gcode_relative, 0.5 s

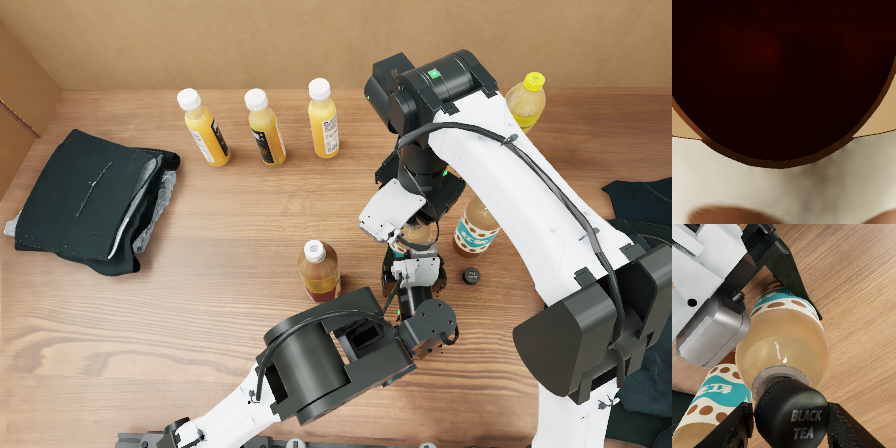R 345 -64 202, 1 -1 -100, 63 78 0, 39. L 355 -66 71, 99 10 -3, 10 -100 0, 55. Camera 49 8 752, 44 7 -89, 4 -100 -6

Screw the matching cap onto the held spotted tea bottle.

T1 G91 G1 X0.7 Y0.3 Z0.2 A0.1 B0.1 C0.3 S21.4
T2 G91 G1 X-0.6 Y-0.6 Z0.0 A0.0 B0.0 C0.0 S43.5
